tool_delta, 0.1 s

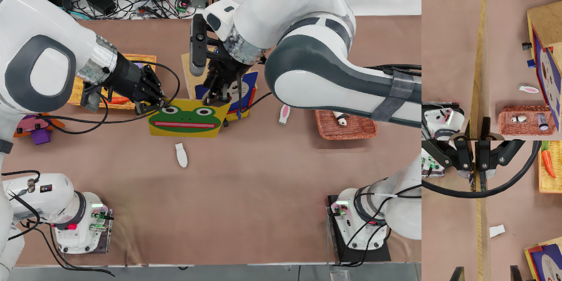R -11 533 326, -38 92 -1, -2 0 100, 45. L -119 556 315, 52 85 1, -2 0 100, 5. Camera 1034, -1 94 35, 100 1 0

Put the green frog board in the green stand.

R496492514500501500501 L500500500500500500495
